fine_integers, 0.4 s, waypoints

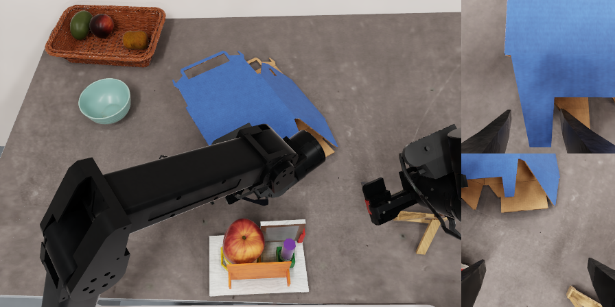R 249 -222 192, 59 25 -77, 39 -92 0, 86. L 320 15 66, 47 26 -85, 49 -87 1, 41. Camera -1 1 710, 50 5 -87, 0 -100 -5
24881,-22183,19161,-27736,-5640,-10092,8615,31954,1463,6647,-28025,-7297,-8110,4119

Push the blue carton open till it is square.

25608,-22084,18779,-27727,-5167,-9831,6764,31533,1348,7186,-27980,-7179,-8055,4164
